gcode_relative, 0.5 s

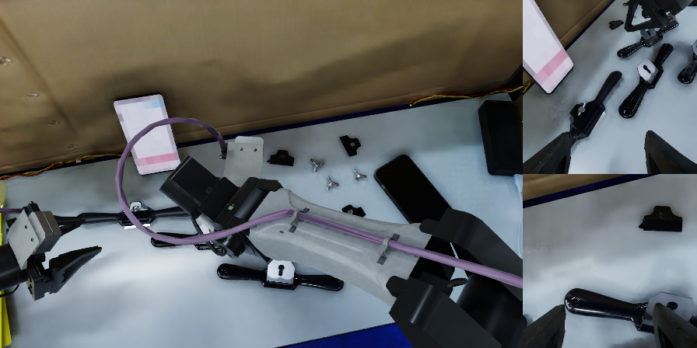R 387 26 72, 57 -14 -81, -25 -97 -1, 57. L 344 272 110, 35 -83 -44, -92 -40 1, 49. Camera 112 50 739, 41 -8 -91, -19 -98 0

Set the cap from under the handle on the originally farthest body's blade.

T1 G91 G1 X37.9 Y-41.2 Z-2.8 A0.7 B2.3 C-3.2 S57.9
T2 G91 G1 X0.0 Y0.0 Z0.0 A0.0 B0.0 C0.0 S49.4
